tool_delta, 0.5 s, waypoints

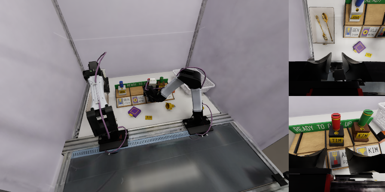R 49 668 791, -5 21 98, 100 0 5, 70. L -272 523 602, -13 79 60, 98 0 21, 38. Camera 756, 0 68 74, 100 0 0

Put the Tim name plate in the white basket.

R503500500499500501501 L494500503499496501501
